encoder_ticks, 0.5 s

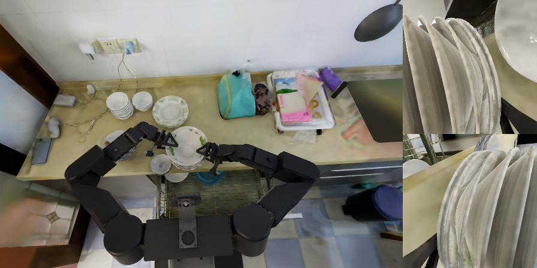R joints -61 51 63 -126 15 45 -5, 352 -65 104, 25 81 -53, 17 50 85, 66. L joints 70 -42 -74 94 -43 -16 69, 404 76 100, -35 -78 -52, 19 48 -86, 68. Camera -11 -49 1021, 46 -2 -89, -7 -100 -1
1359,2628,2760,620,2218,2563,1987,66,2848,1567,1201,3115,1561,1865,2837,68

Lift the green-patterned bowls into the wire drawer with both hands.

1360,2633,2757,613,2220,2557,1988,61,2848,1568,1207,3122,1563,1867,2835,63
